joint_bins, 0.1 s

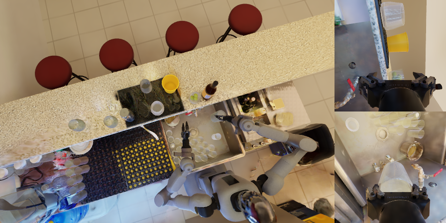R joints 50 41 -84 108 -7 12 -53, 538 -133 502, 44 28 -86, 22 89 40, 75. L joints 56 -38 -18 -134 -129 -25 -35, 557 172 654, 97 -25 0, -3 -14 99, 101. Camera 449 338 1949, 17 -5 -98, -29 -96 0

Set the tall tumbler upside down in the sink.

125 129 129 127 125 130 127 85 127 130 128 127 129 128 127 254
